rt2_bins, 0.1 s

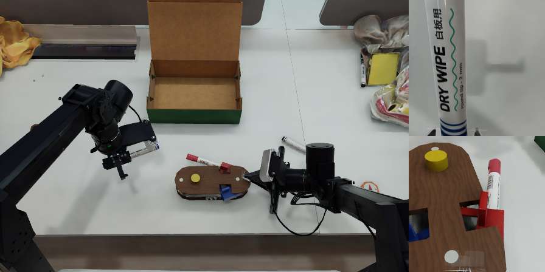R 291 -116 64, 20 90 -39, 98 -21 3, 0. L 318 200 97, -1 0 -100, -92 -39 1, 14. Camera -2 -2 848, 46 -1 -89, 1 -100 1

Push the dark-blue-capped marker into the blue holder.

0 128 128 128 128 128 128 255 119 121 127 128 128 127 255
